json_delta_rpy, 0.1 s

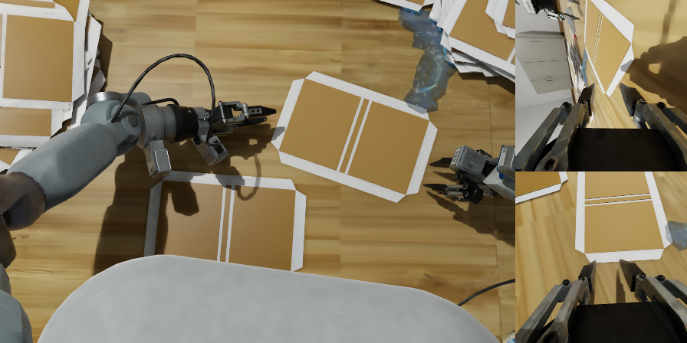R 374 -276 31, 11 56 -82, 98 -20 0, 41. L 440 44 46, 32 -85 -41, -15 38 -91, 40. Camera 101 11 1200, 20 3 -98, 14 -99 0

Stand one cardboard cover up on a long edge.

{"right": {"position": {"x": -0.5, "y": -0.6, "z": -4.0}, "grip": 0.39}, "left": {"position": {"x": -3.1, "y": -3.5, "z": -5.0}, "rotation": {"roll": -0.1, "pitch": 0.0, "yaw": -0.4}, "grip": 0.39}}
